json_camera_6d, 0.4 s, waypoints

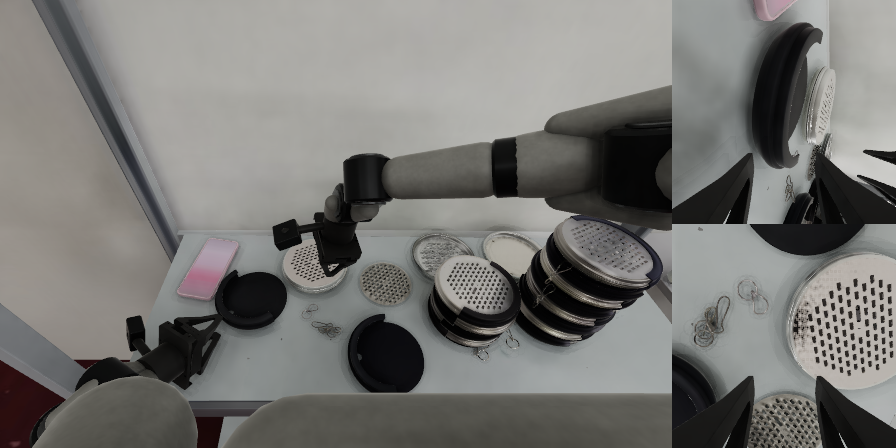R -15 77 638, -19 69 70, -22 -72 65, 38. L -222 191 608, 43 -26 86, 21 -90 -38, 39. Base. Camera 618, 2 -71 -71
{"right": {"position": [-0.015, 0.077, 0.638], "rotation": [-0.957, 0.034, -0.287, -0.221, -0.724, 0.654], "gripper": 0.038}, "left": {"position": [-0.222, 0.191, 0.608], "rotation": [-0.876, -0.347, 0.334, 0.214, -0.902, -0.376], "gripper": 0.039}, "base": [0.000, 0.000, 0.000]}

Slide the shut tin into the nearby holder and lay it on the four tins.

{"right": {"position": [-0.008, 0.052, 0.653], "rotation": [-0.930, -0.229, -0.289, -0.024, -0.744, 0.668], "gripper": 0.044}, "left": {"position": [-0.222, 0.190, 0.608], "rotation": [-0.878, -0.345, 0.332, 0.211, -0.901, -0.379], "gripper": 0.040}, "base": [0.000, 0.000, 0.000]}
